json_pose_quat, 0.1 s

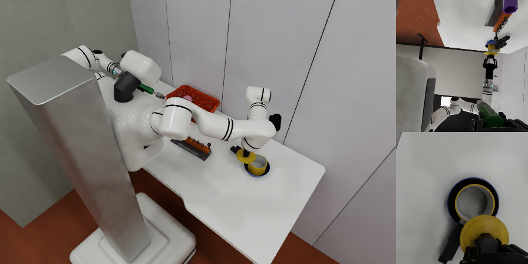R 338 -324 119, 0 1 -100, -93 -36 0, 30. L 217 177 322, 2 -99 -11, 99 3 -10, 28. Camera -392 -618 1027, 55 43 -72, 62 -79 0
{"right": {"position": [0.338, -0.324, 0.119], "rotation": [0.005, -0.825, 0.566, 0.005], "gripper": 0.030}, "left": {"position": [0.217, 0.177, 0.322], "rotation": [0.450, 0.495, 0.559, -0.491], "gripper": 0.028}}

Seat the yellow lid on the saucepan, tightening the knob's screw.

{"right": {"position": [0.340, -0.323, 0.117], "rotation": [0.002, -0.825, 0.565, 0.004], "gripper": 0.000}, "left": {"gripper": 0.001}}
